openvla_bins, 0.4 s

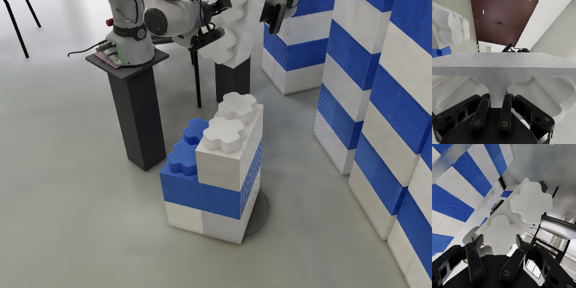R 10 -427 1320, 46 -34 82, -79 26 55, 82. L 82 -479 1536, -67 30 -68, 21 -80 -56, 27. Camera 1353, -4 -74 -67

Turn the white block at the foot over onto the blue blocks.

128 128 128 128 128 129 235 128 128 128 128 129 128 1
